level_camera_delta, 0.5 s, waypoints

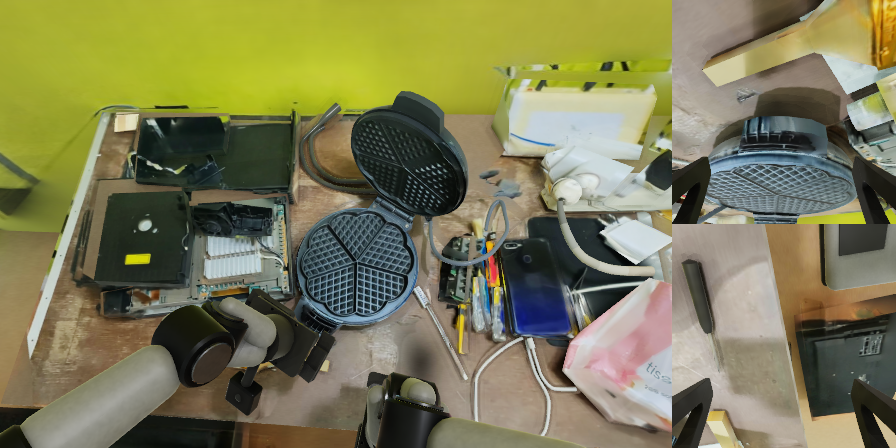R -4 718 12, -14 99 4, -24 0 -97, 89. L -115 692 150, 23 93 30, -83 3 55, 89. Camera 773, -8 90 42, 100 9 0

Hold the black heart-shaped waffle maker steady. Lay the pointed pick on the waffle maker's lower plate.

R500500500500500500499 L500497506502506502500
